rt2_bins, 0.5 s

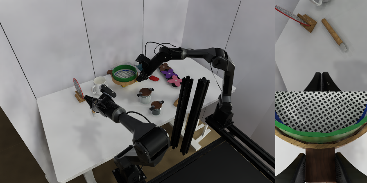R 353 18 180, 44 35 -82, 62 -78 0, 30. L 280 323 181, 76 -1 -65, -55 -55 -63, 0. Camera -393 497 848, 64 -40 -66, -53 -85 0

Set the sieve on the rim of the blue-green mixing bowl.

0 156 87 143 128 127 131 255 128 128 128 128 128 128 255
